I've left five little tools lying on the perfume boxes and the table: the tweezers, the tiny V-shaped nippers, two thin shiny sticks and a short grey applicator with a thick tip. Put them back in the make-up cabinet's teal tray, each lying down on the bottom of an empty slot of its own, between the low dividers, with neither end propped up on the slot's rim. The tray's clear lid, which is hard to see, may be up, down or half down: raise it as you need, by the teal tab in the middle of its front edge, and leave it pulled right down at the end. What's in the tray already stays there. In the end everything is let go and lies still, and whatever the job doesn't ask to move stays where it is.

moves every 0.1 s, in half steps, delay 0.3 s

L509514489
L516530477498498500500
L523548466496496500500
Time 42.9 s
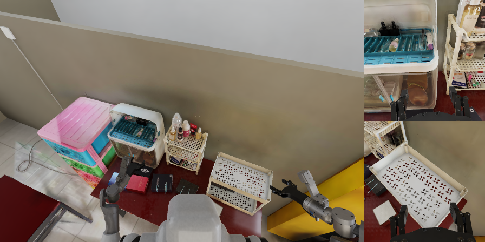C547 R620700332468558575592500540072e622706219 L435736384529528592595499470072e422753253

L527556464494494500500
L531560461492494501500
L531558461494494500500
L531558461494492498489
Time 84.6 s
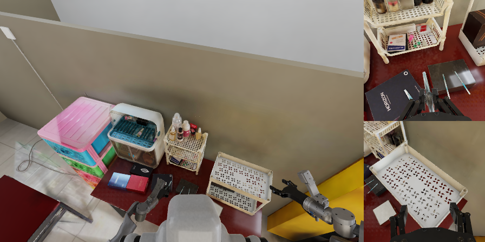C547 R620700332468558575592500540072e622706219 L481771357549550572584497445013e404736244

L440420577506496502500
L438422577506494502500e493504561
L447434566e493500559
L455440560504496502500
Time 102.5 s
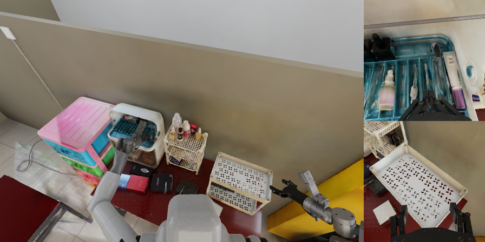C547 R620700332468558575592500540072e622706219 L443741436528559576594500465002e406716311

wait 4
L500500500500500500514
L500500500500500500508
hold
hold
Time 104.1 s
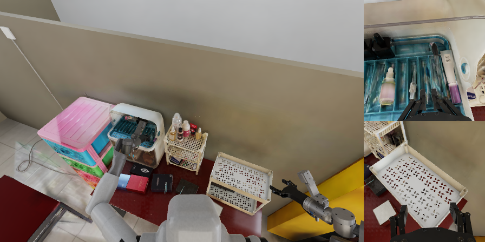C547 R620700332468558575592500540072e622706219 L443738432529559576594500465011e403716308

L517490432
L523492432502502502500e468484452
L527500434502504502500e468478450
L525508434
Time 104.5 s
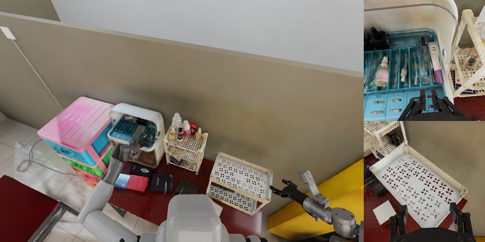C547 R620700332468558575592500540072e622706219 L445734419530558576593500464011e397716299

L531514433500504500500
L531516437
L531524439502504500500
L535528439
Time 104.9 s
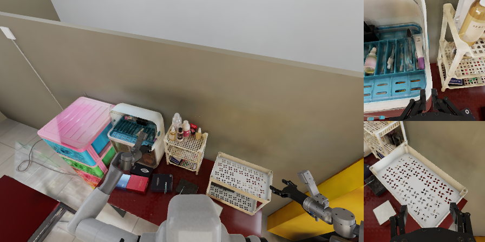C547 R620700332468558575592500540072e622706219 L451733406531557576593500462011e392713290

L534536441500504500500
L536538445
L534542447500504500504
L538544449
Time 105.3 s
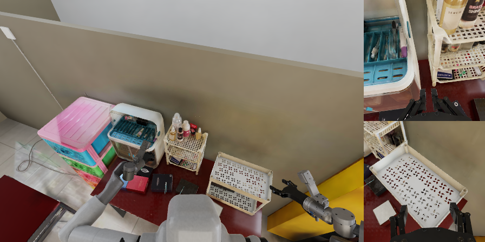C547 R620700332468558575592500540072e622706219 L457737395533555577592500460011e388711281

L536550449498504500505
L538550451
L536552453500504500500
L538550453
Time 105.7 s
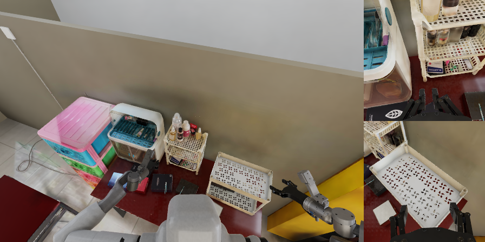C547 R620700332468558575592500540072e622706219 L464744386535553577591500458014e387709277

L538554453498504498500
L541552455
L539552455498502498505
L540550453500504498505
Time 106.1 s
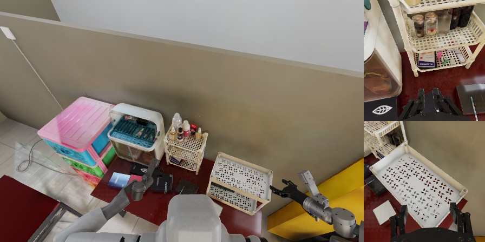C547 R620700332468558575592500540072e622706219 L471753378537552577590501457016e387710274

L538552453
L536552453e515540485
L538550453
L538550451498502498500
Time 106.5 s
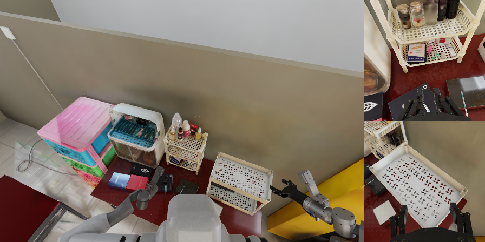C547 R620700332468558575592500540072e622706219 L478763370538551577589501455020e389716273

L538550451
L536552453498502498500
L535552455
L534554453
